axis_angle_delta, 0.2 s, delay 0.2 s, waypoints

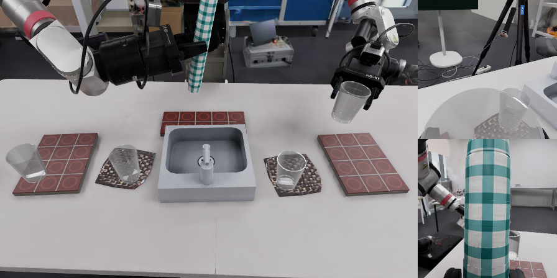R 260 2 342, -26 96 13, 96 27 -4, 32. L 245 371 197, 86 -48 -18, -48 -87 6, 66. Camera 811 32 600, -72 -1 -69, -2 100 0

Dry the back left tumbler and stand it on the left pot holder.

right position: 0.0 0.0 0.1; rotation: 0.96 -0.18 -0.21 0.2; gripper: 0.0
left position: 2.1 -13.9 -3.7; rotation: -0.29 0.14 -0.95 14.2; gripper: 2.5
